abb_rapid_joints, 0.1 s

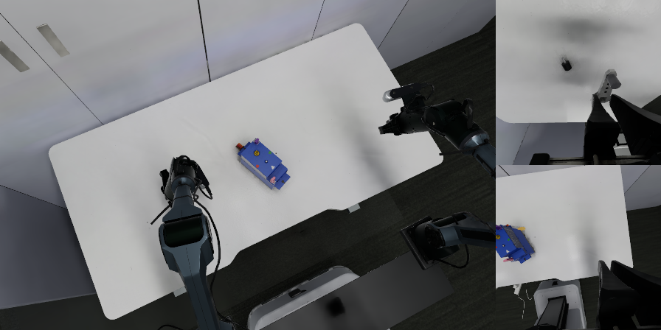R joints -8 80 -48 0 42 -1, 300 -343 277, 31 -5 -95, -11 -99 2, 16. L joints -13 138 -88 26 53 54, 402 290 73, -6 34 -94, -99 -11 3, 23. Camera 132 192 1229, 23 -13 -96, -43 -90 2
T_ROB_R: MoveAbsJ [-8.0,80.1,-48.2,0.0,42.2,-0.8], vmax, fine, tool0;
T_ROB_R: g_MoveTo 16.0;
T_ROB_L: MoveAbsJ [-13.0,138.0,-87.5,25.6,52.8,54.0], vmax, fine, tool0;
T_ROB_L: g_MoveTo 23.2;

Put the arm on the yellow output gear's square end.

T_ROB_R: g_MoveTo 17.1;
T_ROB_L: MoveAbsJ [-18.1,135.4,-88.0,24.3,55.9,59.6], vmax, fine, tool0;
T_ROB_L: g_MoveTo 7.8;
